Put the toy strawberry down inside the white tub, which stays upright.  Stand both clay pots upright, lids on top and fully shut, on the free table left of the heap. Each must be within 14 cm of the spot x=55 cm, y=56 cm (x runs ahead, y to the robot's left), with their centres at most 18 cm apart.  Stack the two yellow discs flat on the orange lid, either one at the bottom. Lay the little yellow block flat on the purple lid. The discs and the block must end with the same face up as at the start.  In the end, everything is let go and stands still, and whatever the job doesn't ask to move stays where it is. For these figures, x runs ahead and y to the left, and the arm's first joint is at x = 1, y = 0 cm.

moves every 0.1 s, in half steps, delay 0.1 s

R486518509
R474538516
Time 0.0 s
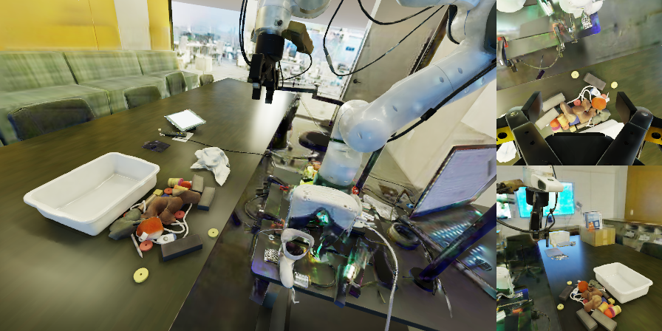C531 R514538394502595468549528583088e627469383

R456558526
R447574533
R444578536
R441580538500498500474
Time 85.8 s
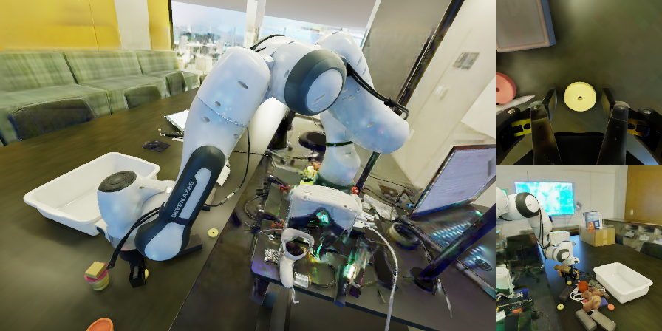C531 R442657333500600500463500593058e520510357

hold
hold
hold
hold
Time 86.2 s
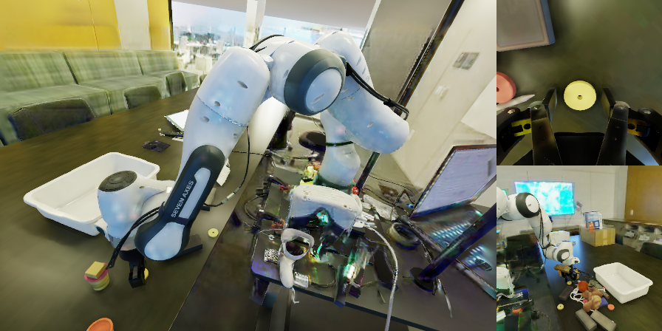C531 R442657333500600500464500593058e520510358

hold
R500500500500500500460
R500500500500500500460
R500500500500500500460
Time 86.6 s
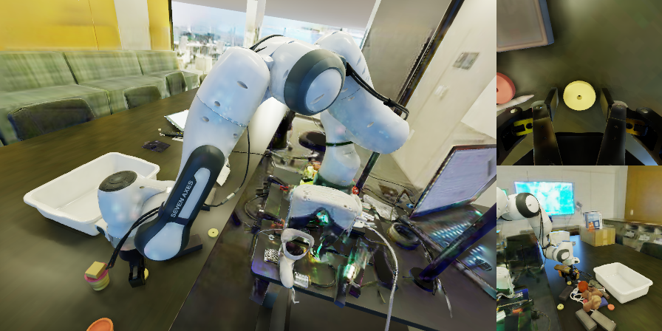C531 R442657333500600500464500593050e520510358

R500500500500500500460
R500500500500500500462
R500500500500500500462
R500486500500500500462
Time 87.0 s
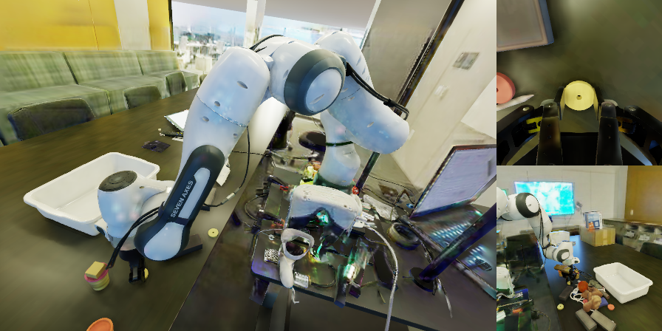C531 R442657333500600499464501593038e520509358

R500470500
R499450486
R499430470
R502424449
R508424434
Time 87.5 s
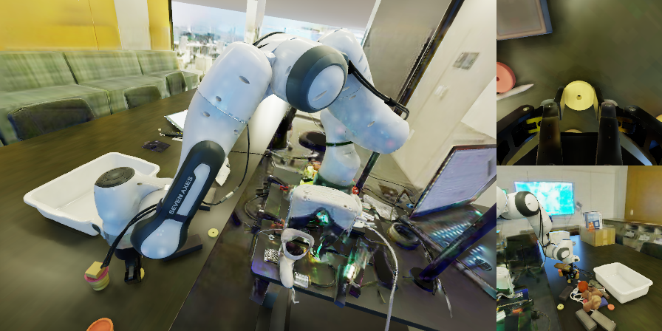C531 R439652329498600498463501593038e521508357

R511432429
R510440430505502496490
R506448435506502495490
R503452441507502496490
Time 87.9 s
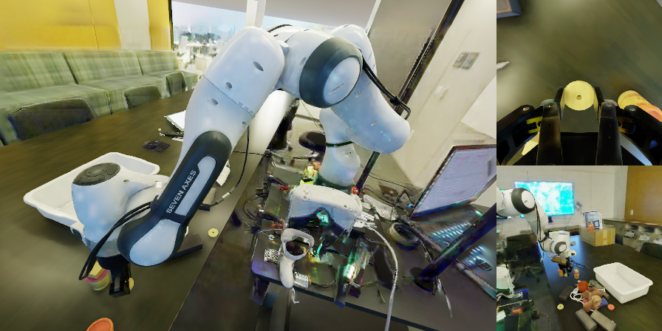C531 R440644316498600496463503593038e524505354

R500454443507502496490
R499456442509502498490
R497462440509502498490
R496468441510502497490
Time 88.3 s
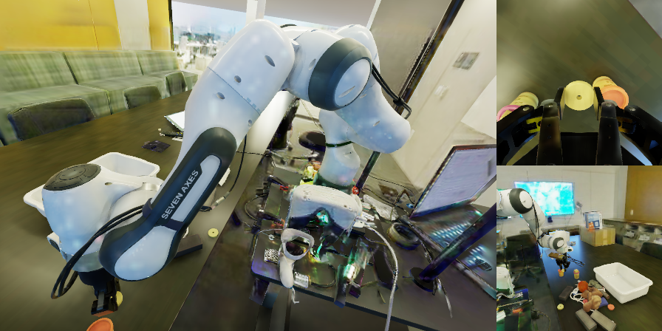C531 R439639306499600495463505593038e526505352

R497480461512502498490
R493492467512502498490
R493502469510502500490
R493504472510502500490
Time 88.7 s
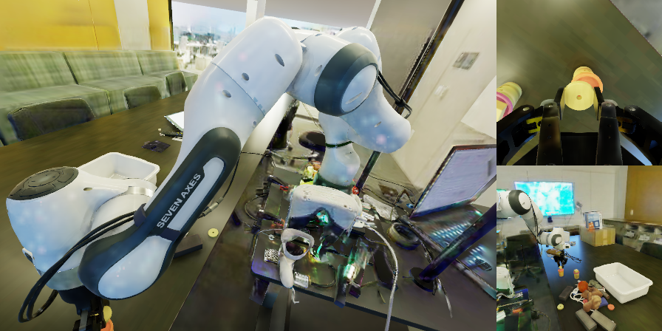C531 R439635298500600495463505593038e527507349

R493514482510502500490
R496520493510502500490
R497522500510502500490
R498518504510504500490
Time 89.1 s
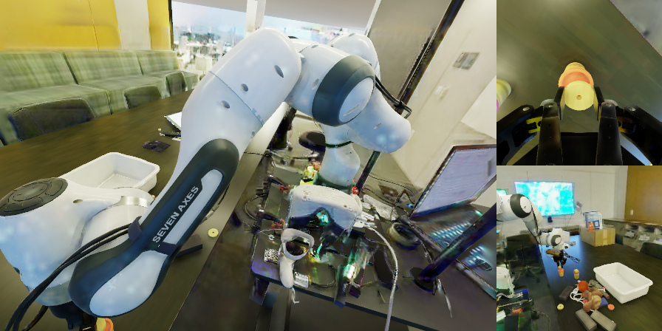C531 R438638294500600495463505593038e527510347

R498514507510504500490
R498512507510502500490
R498512507510502500490
R498512507510502500490
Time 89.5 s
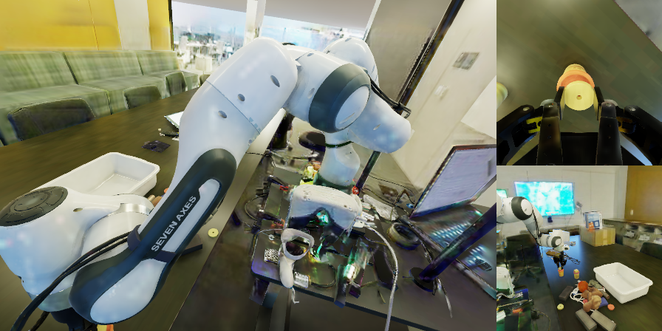C531 R438641293500600495463505593038e526513347

R499512508510502500490
R499508508510502500490
R499502508508502501490
R499498508508502501490
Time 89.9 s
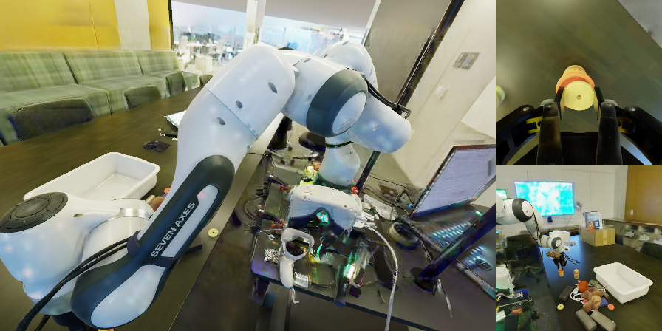C531 R438643293500600495463504593038e525514346

R500498510508502501490
R500498510508502501490
R500498510508502501490
R502498509508502501490
R504498505507500499490
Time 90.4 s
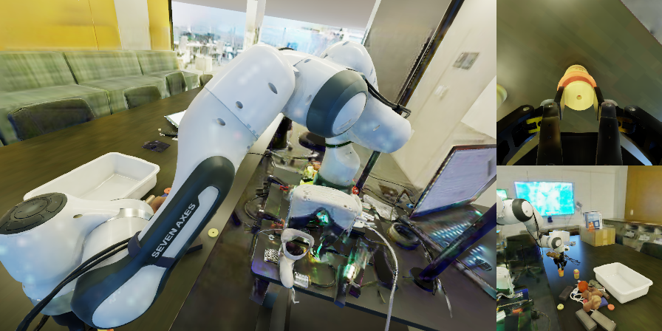C531 R438643294500600497464503593038e526515346

hold
hold
hold
hold
